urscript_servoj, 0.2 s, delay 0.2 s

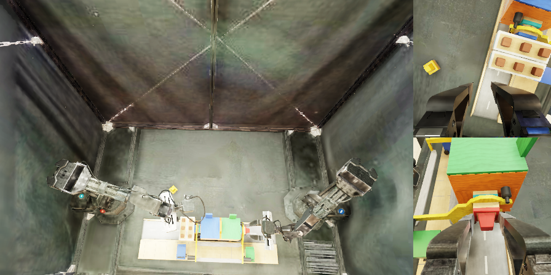R joints 47 -18 66 -101 41 133, -122 -167 114, 1 87 -49, 100 -1 0, 30. L joints -16 -11 27 5 63 -32, -69 153 152, 4 -19 -98, -97 -25 1, 27. Camera -224 7 1240, 44 1 -90, 3 -100 0
servoj([0.8240, -0.3067, 1.1520, -1.7582, 0.7217, 2.3143]) # right
rq_move(113) # right
servoj([-0.2707, -0.1929, 0.4790, 0.0903, 1.1003, -0.5624]) # left
rq_move(130) # left

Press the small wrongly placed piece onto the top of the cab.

servoj([0.8231, -0.3025, 1.1613, -1.7687, 0.7242, 2.3374]) # right
rq_move(255) # right
servoj([-0.1542, -0.3087, 0.6204, 0.1214, 1.0689, -0.6877]) # left
rq_move(99) # left
